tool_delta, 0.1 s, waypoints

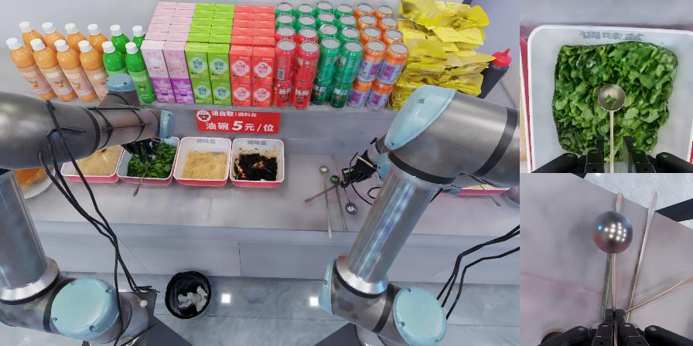R 334 988 619, -38 93 -1, -90 -37 -21, 5. L -383 930 679, -1 99 -13, 100 0 -2, 23. Camera 1052, 2 83 56, 100 -3 0

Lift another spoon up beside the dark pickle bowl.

R500501497501501500495 L500500500500500500501
